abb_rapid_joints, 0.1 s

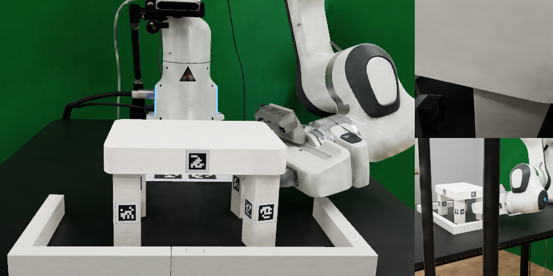R joints 13 46 15 -115 -82 88 26, 505 49 65, 24 -95 -19, -97 -24 0, 69. Camera 1151 -107 276, -96 14 -24, 13 99 3
MoveAbsJ [12.6,46.3,15.3,-115.0,-82.0,87.9,26.4], vmax, fine, tool0;
g_MoveTo 69.0;

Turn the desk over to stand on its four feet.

MoveAbsJ [14.4,44.8,17.7,-114.8,-78.3,85.6,25.7], vmax, fine, tool0;
g_MoveTo 70.4;
